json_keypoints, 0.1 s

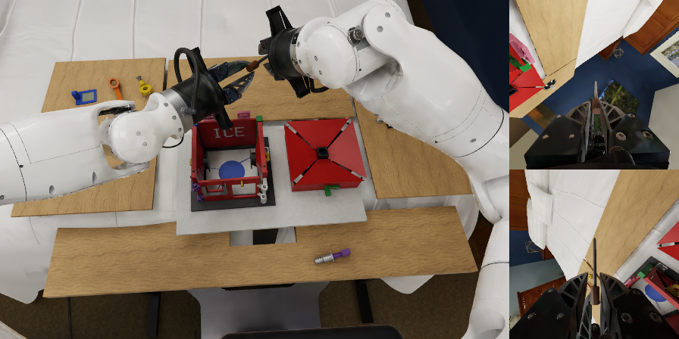R 541 -1 285, 64 37 -67, -56 -36 -74, 19. L 521 32 282, 67 -73 -16, 57 36 74, 14. Camera 89 34 735, 44 -2 -90, -4 -100 0
{"right": {"points": [464.1, -45.4, 365.7, 552.0, 6.3, 299.7, 530.2, -7.6, 271.0]}, "left": {"points": [441.1, 118.7, 301.3, 530.8, 37.6, 294.6, 511.8, 25.5, 269.8]}}

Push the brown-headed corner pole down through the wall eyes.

{"right": {"points": [440.1, -59.5, 390.9, 528.1, -8.0, 324.8, 506.2, -22.0, 296.0]}, "left": {"points": [441.9, 119.1, 301.6, 528.2, 35.9, 290.2, 516.9, 28.7, 275.3]}}
